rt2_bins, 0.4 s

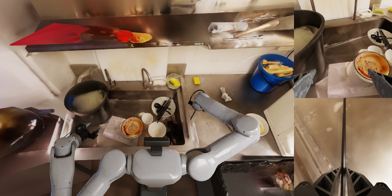R 460 -327 210, 30 -16 -94, -53 -85 -2, 6. L 259 395 334, 76 -34 -56, -40 -92 1, 78. Camera -157 21 1302, 55 3 -83, 1 -100 -3

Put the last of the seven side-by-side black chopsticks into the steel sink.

0 149 210 126 127 129 144 255 128 128 128 128 128 128 0
